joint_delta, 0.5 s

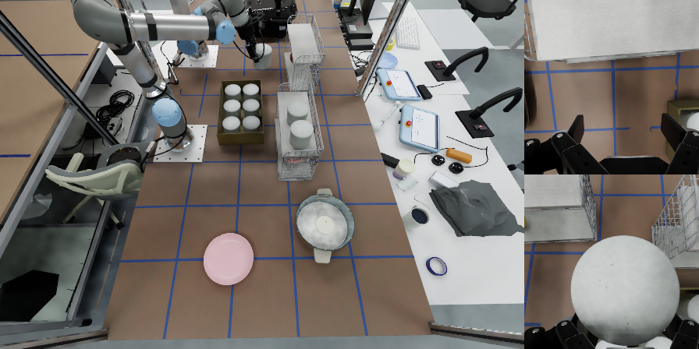R joints 117 -99 113 -124 -98 24, 405 -68 298, 34 1 -94, 2 -100 0, 82. L joints -91 -91 -89 -86 90 0, 518 233 353, 4 0 -100, -3 -100 0, 87. Camera 427 -1134 1008, 0 49 -87, 100 -1 -1

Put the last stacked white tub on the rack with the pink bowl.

R268527444504569323460
